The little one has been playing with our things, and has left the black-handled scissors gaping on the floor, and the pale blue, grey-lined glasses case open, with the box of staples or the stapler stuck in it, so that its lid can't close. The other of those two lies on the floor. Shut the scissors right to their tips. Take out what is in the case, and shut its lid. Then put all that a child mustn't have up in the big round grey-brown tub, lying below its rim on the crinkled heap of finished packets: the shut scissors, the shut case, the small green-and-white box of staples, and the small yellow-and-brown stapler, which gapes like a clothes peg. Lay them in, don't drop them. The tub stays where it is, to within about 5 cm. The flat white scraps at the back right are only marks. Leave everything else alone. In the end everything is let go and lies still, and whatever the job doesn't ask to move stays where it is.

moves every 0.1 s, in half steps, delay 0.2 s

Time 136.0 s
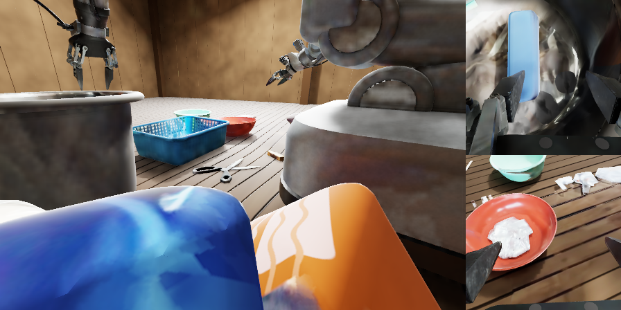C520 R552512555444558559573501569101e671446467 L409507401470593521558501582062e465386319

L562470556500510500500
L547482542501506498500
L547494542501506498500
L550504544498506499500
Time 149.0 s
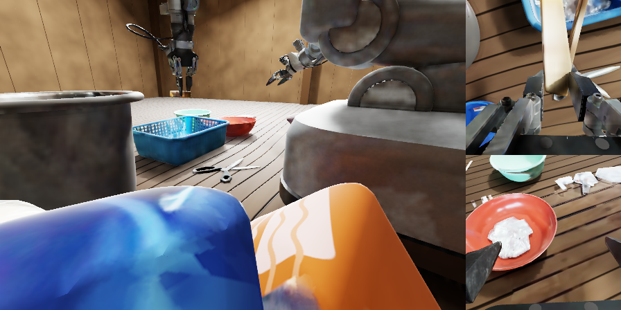C520 R552512555444558559573501569101e671446467 L460514428492599514571496570024e459416330

L452472476500490500490
L433464471501488503490
L456474483499492502490e503472488
L458474484499492502490e502472492
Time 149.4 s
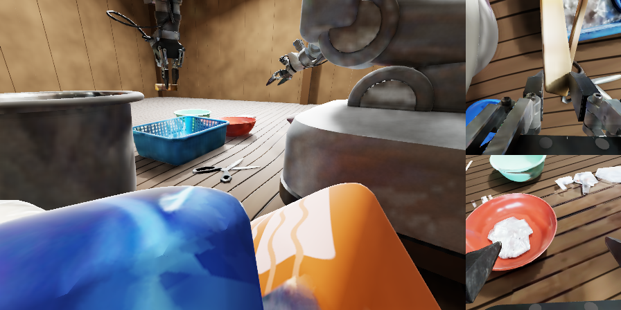C520 R552512555444558559573501569101e671446467 L450508423490599513566496575024e460411326

L454474479499490502490
L449474476499490502490
L460480481500492500490
L470484489
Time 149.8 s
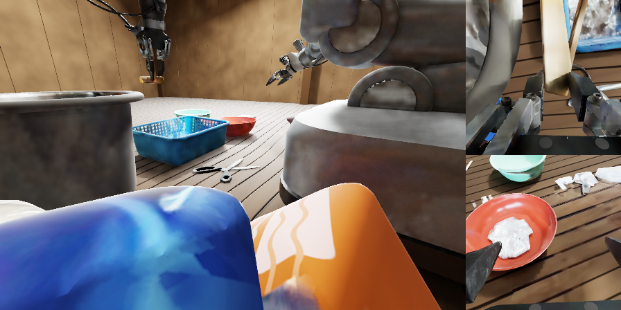C520 R552512555444558559573501569101e671446467 L443504420489599512562497578024e461407324

L476486490499496502490
L479488492499496502490e501480498
L482488491e501478498
L485492491500496500490
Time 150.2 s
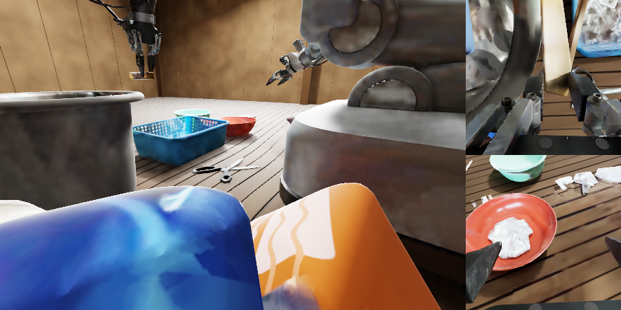C520 R552512555444558559573501569101e671446467 L437501417488599511559498581024e462406322

L486494492
L485494493
L487492494500496500490
L489492496
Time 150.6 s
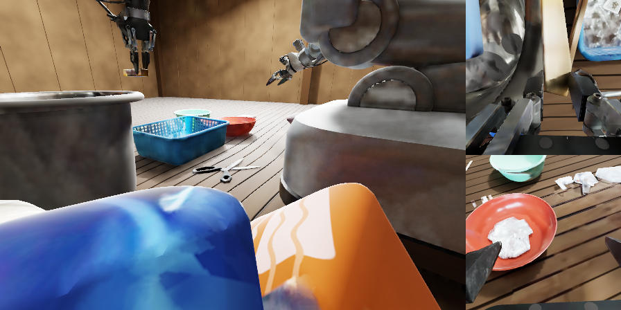C520 R552512555444558559573501569101e671446467 L433499415488599511558498582024e462403322

L493496496e500484500
L495498497e500484500
hold
hold
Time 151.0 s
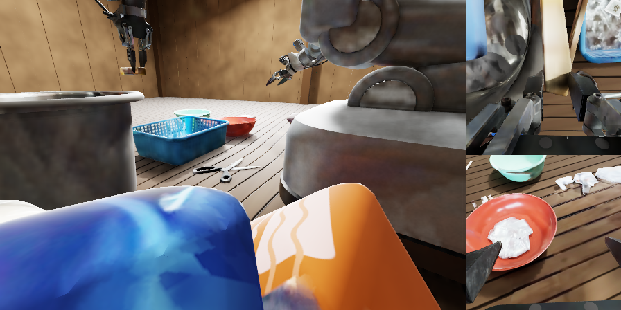C520 R552512555444558559573501569101e671446467 L432498415487599511556498583024e462401321

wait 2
L482506484500498500490
L464514467500494500490
L450520451500492500490
L447520449499492502490
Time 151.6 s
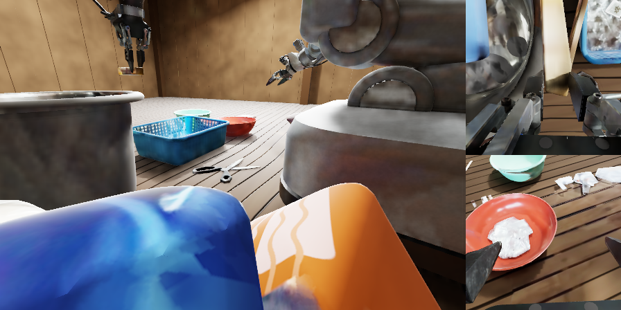C520 R552512555444558559573501569101e671446467 L429498413487599511556498583024e462400321

L458512458497494501490
L461514460498494499490e501468503
L451518454499494502490
L458514458499494502490
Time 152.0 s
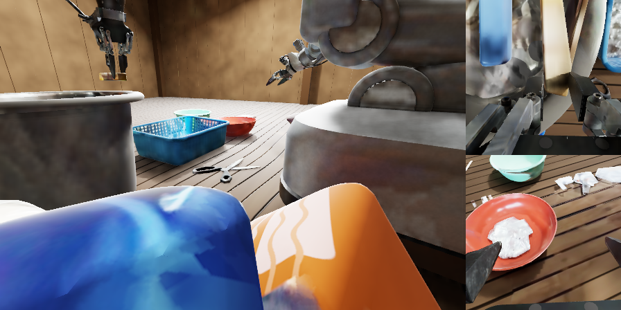C520 R552512555444558559573501569101e671446467 L421502405487599511552498585024e463394320

L462514458497494501490
L452516455497494501490
L460514462497494501490
L458514458499492502490
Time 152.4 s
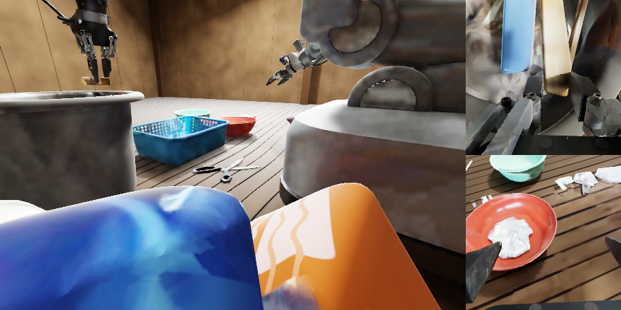C520 R552512555444558559573501569101e671446467 L412505397486599510549498587024e463390320

L453518458500494500490
L459516459497494501490e494480517
L458514458497494501490
L451516457500494500490
